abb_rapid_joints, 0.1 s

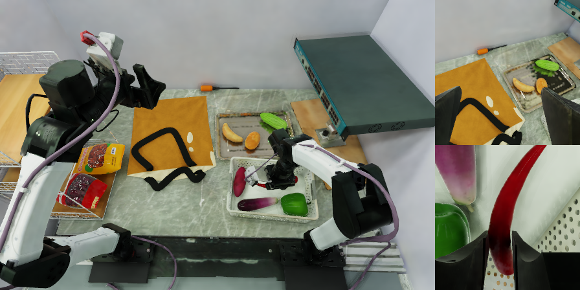R joints 20 89 53 -56 -10 -84, 227 -228 51, -6 16 -99, 97 24 -2, 22. L joints -20 66 93 -36 5 -7, 311 171 465, 90 -41 -13, -40 -91 12, 88. Camera -150 -24 888, 55 3 -84, 2 -100 -2
T_ROB_R: MoveAbsJ [20.4,88.5,52.8,-55.7,-9.9,-84.2], vmax, fine, tool0;
T_ROB_R: g_MoveTo 22.3;
T_ROB_L: MoveAbsJ [-20.4,66.3,93.3,-35.9,4.6,-6.7], vmax, fine, tool0;
T_ROB_L: g_MoveTo 87.6;

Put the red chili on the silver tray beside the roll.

T_ROB_R: MoveAbsJ [20.2,87.3,54.7,-57.7,-10.3,-84.5], vmax, fine, tool0;
T_ROB_R: g_MoveTo 0.0;
